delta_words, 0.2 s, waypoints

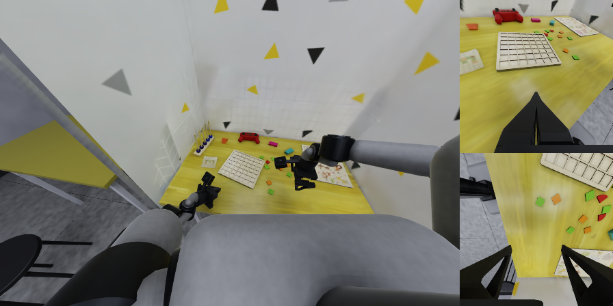R 276 463 296, 0 100 0, 17 0 98, 89. L -53 566 301, 64 50 58, 73 -15 -67, 0. Base. Camera 626, 0 72 69, 100 0 0

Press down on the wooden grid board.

R right 0 tipaway 0 L right 0 tipaway 0 B510500502
